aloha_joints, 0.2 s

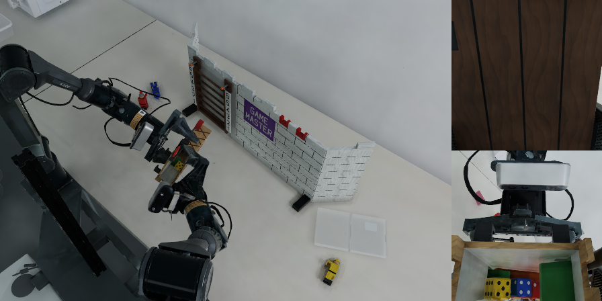R joints 33 82 -18 -41 -58 -34, 211 -24 207, 40 91 -11, 56 -14 81, 99. L joints -21 93 -37 76 -50 17, 269 25 162, 26 -89 -38, -59 17 -79, 87. Camera -108 -512 1010, 43 43 -79, 70 -71 -1
[-0.373, 1.624, -0.640, 1.323, -0.880, 0.304, 0.87, 0.569, 1.438, -0.306, -0.724, -1.015, -0.587, 0.99]

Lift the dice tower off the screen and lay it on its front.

[-0.372, 1.618, -0.639, 1.320, -0.894, 0.312, 0.46, 0.558, 1.426, -0.296, -0.733, -0.987, -0.568, 1.00]
